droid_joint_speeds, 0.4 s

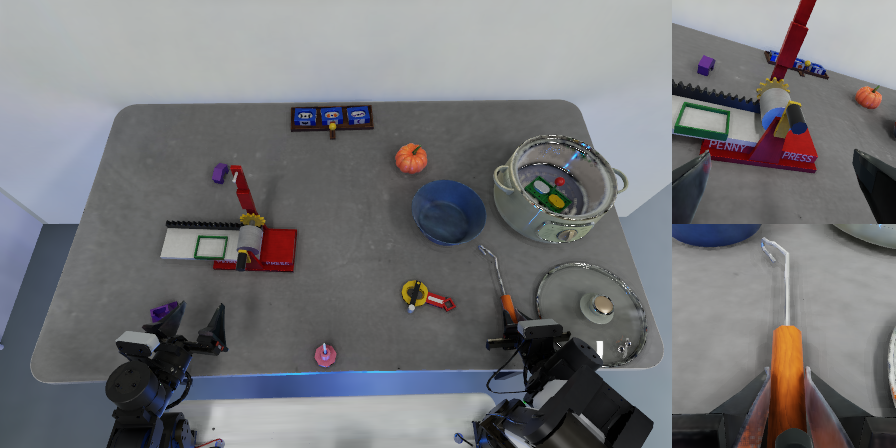R joints -49 75 1 33 -45 -32, 236 -391 22, 86 6 -51, 6 -100 0, 20. L joints -1 -1 8 -19 15 -18, 223 247 163, 93 -29 -23, -19 -91 37, 88. Camera -2 3 914, 47 -1 -88, -3 -100 0

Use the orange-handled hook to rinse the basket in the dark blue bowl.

[0.30, -1.05, 0.49, -1.42, 0.21, 0.43, 1.00, 0.00, 0.00, 0.00, 0.00, 0.00, 0.00, 0.00]
